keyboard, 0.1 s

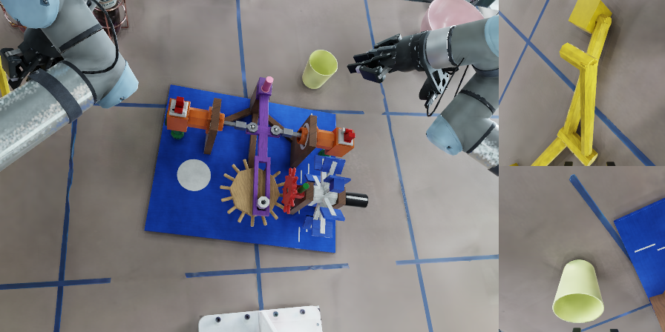R 395 687 522, -50 81 31, -54 -1 -84, 30. L -307 753 424, -52 80 -31, 58 60 56, 34. Camera 850, 19 92 34, 98 -20 0

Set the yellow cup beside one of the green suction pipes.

R> a1 f3 w1
